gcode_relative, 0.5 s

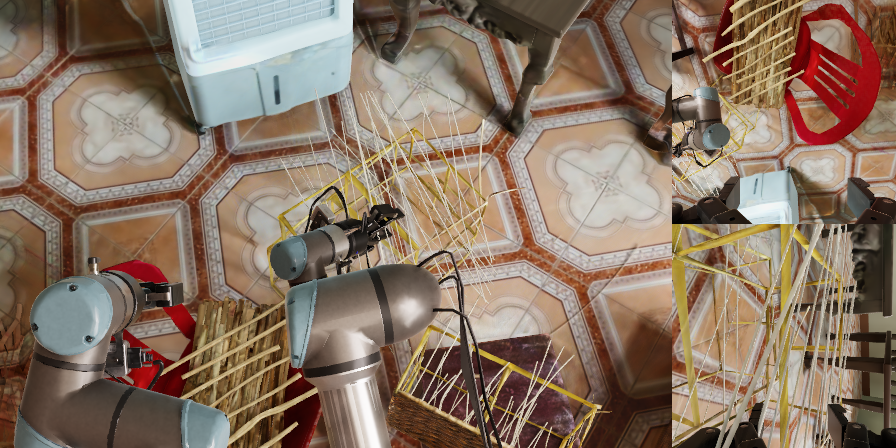R 733 -158 372, 47 -73 -50, 27 -41 87, 56. L 379 266 877, 47 0 -88, 1 100 0, 88. Camera -104 19 1936, 47 -3 -88, -7 -100 0

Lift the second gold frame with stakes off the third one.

T1 G91 G1 X1.8 Y-2.1 Z-1.2 A0.3 B-0.1 C-0.5 S14.7
